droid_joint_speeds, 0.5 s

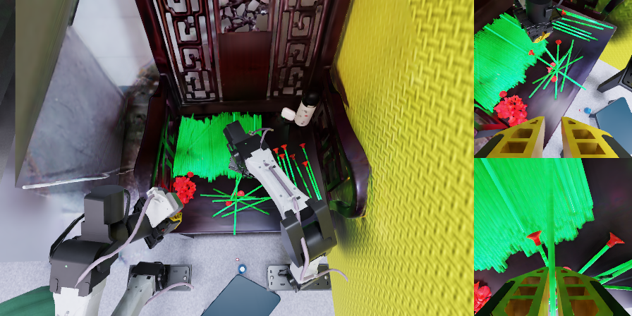R joints 27 109 88 -62 2 50, 349 -57 99, 13 3 -99, -39 -92 -8, 4. L joints -6 52 71 -77 33 39, 172 121 281, 39 -58 -71, -82 -57 2, 13. Camera 75 -45 906, 36 1 -93, -1 -100 -2

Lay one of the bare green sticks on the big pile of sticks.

[-0.15, 0.42, 0.59, -0.06, 0.03, -0.55, 1.00, 0.00, 0.00, 0.00, 0.00, 0.00, 0.00, 0.87]
